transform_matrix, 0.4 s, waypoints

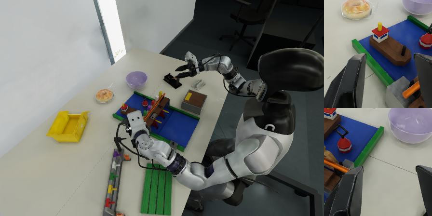R 394 -192 176, 84 38 -40, 43 -90 5, 43. L 436 146 158, 76 -59 -28, -61 -79 0, 39. Camera 143 435 701, 31 -56 -77, -88 -48 0
right matrix: 0.338 0.429 0.837 0.394 0.212 -0.902 0.376 -0.192 0.917 0.051 -0.396 0.176; gripper: 0.043
left matrix: 0.220 -0.609 0.762 0.436 -0.168 -0.793 -0.585 0.146 0.961 0.000 -0.277 0.158; gripper: 0.039

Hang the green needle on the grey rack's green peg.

right matrix: 0.439 -0.090 0.894 0.366 -0.035 -0.996 -0.083 -0.233 0.898 0.005 -0.440 0.167; gripper: 0.042
left matrix: 0.177 -0.152 0.972 0.404 -0.028 -0.988 -0.149 0.103 0.984 -0.001 -0.179 0.149; gripper: 0.027
